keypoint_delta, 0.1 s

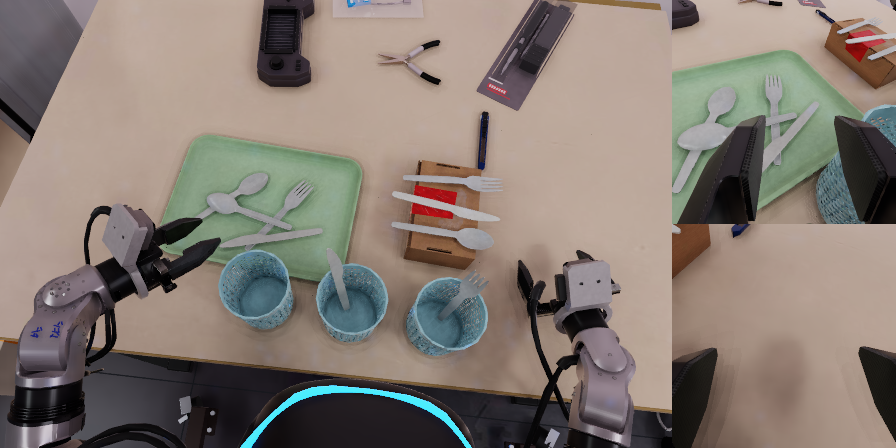R 321 632 202, -4 40 91, 98 -18 12, 82. L -174 541 212, 72 32 62, 68 -19 -71, 40. Camera 669, 0 92 38, 100 0 0

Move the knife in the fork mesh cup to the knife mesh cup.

L519487497509496483523499483
